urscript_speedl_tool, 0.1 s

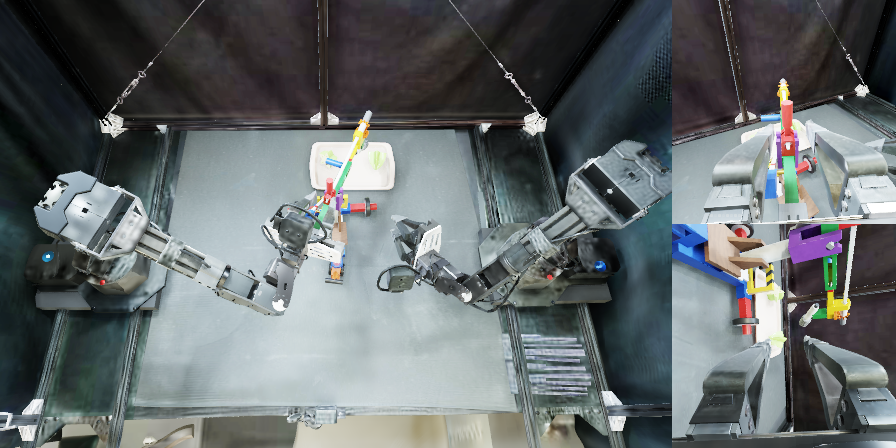R 143 830 377, -58 30 75, 1 -93 37, 28. L -14 720 379, 36 5 93, 93 -3 -36, 30. Camera 974, 1 91 42, 100 -2 0

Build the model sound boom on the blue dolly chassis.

speedl(in_tool([-0.011, -0.006, 0.018, -0.01, 0.01, -0.08]), a=5) # right
rq_move(133) # right
speedl(in_tool([0.000, 0.000, 0.000, 0.00, 0.00, 0.00]), a=5) # left
rq_move(127) # left
